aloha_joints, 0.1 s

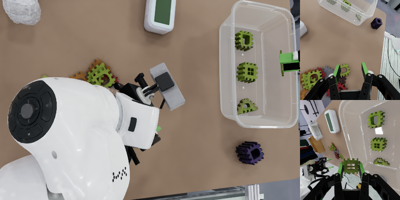R joints 115 -18 -119 -110 29 112 -2, 585 -346 185, 0 67 -74, -24 -72 -65, 47. L joints -4 7 -31 -127 -58 143 72, 462 -14 117, -1 -67 -74, -86 -38 35, 63. Camera 446 214 721, 8 -36 -93, -2 -93 36
[-0.069, 0.116, -0.538, -2.209, -1.017, 2.504, 1.257, 0.72, 2.001, -0.320, -2.081, -1.917, 0.504, 1.960, -0.041, 0.54]

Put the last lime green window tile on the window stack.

[-0.129, 0.144, -0.510, -2.178, -0.698, 2.531, 0.950, 0.72, 2.067, -0.304, -2.113, -1.924, 0.349, 2.032, 0.025, 0.07]
